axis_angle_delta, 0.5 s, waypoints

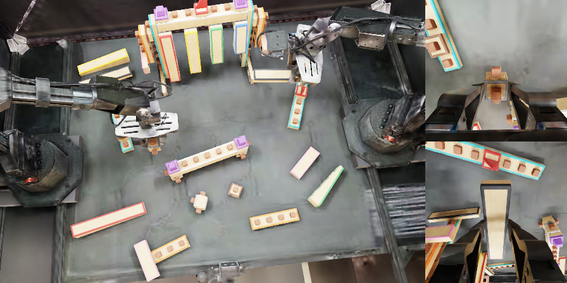R 149 -216 145, 5 27 -96, -99 11 -2, 31. L 30 164 65, -1 2 -100, 1 -100 -2, 31. Camera -273 25 910, 32 -2 -95, -11 -99 -1

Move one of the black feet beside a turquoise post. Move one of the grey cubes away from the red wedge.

right position: 7.3 -11.8 -4.1; rotation: -0.04 0.09 -0.99 10.4; gripper: 0.0
left position: 4.8 -4.0 -3.7; rotation: -0.05 -0.02 1.00 9.2; gripper: 0.0
